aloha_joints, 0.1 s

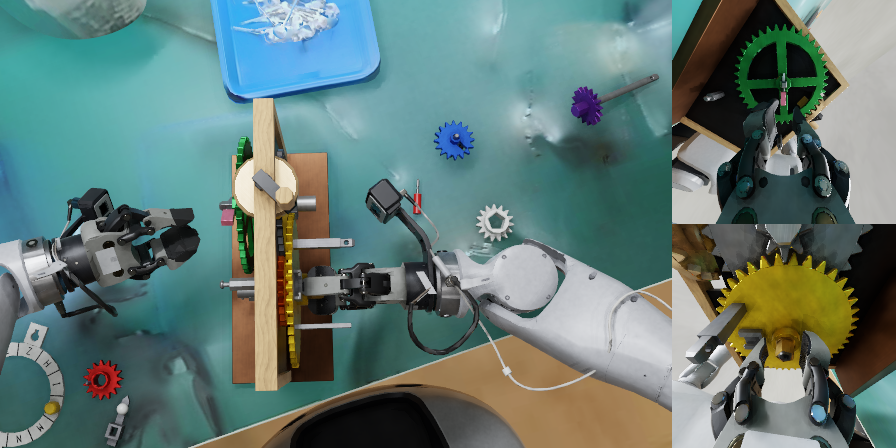R joints -77 -58 42 -80 28 -29 38, 311 15 127, 27 96 1, 1 1 -100, 44. L joints 43 -53 -24 -52 -67 10 -70, 421 130 150, 6 -97 -22, 69 -12 72, 17. Camera 233 5 946, 17 -5 -98, -30 -96 0
[0.754, -0.919, -0.424, -0.906, -1.170, 0.180, -1.220, 0.14, -1.336, -1.005, 0.737, -1.391, 0.481, -0.504, 0.659, 0.37]

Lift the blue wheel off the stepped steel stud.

[0.754, -0.919, -0.424, -0.906, -1.170, 0.180, -1.220, 0.14, -1.360, -0.940, 0.752, -1.410, 0.517, -0.531, 0.688, 0.43]
